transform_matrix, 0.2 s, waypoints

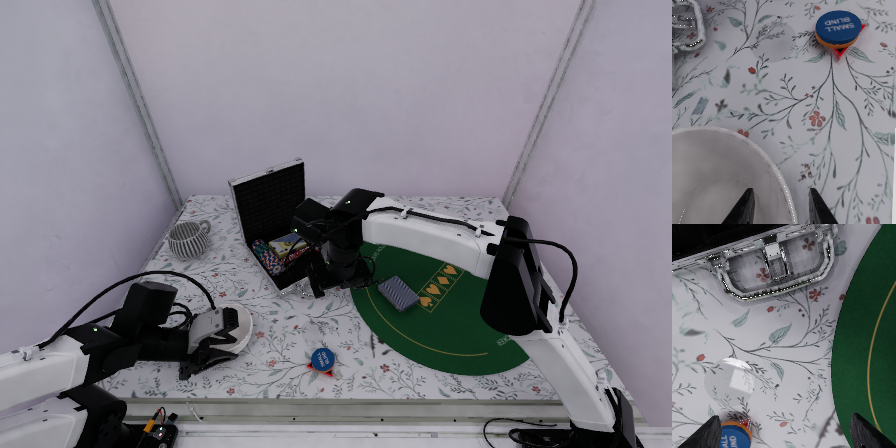R 273 20 106, 18 8 -98, 37 -93 -1, 77. L 163 233 51, 29 -71 -64, -95 -30 -10, 32. Camera -161 16 656, 76 1 -64, 1 -100 0
right matrix: 0.911 0.369 0.183 0.273 0.360 -0.929 0.079 0.020 0.200 -0.006 -0.980 0.106; gripper: 0.077
left matrix: 0.122 -0.949 0.290 0.163 -0.639 -0.299 -0.709 0.233 0.760 -0.099 -0.643 0.051; gripper: 0.032

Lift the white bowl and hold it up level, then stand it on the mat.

right matrix: 0.911 0.369 0.183 0.273 0.360 -0.930 0.079 0.019 0.199 -0.006 -0.980 0.106
left matrix: 0.121 -0.949 0.291 0.163 -0.638 -0.299 -0.709 0.233 0.760 -0.100 -0.642 0.052
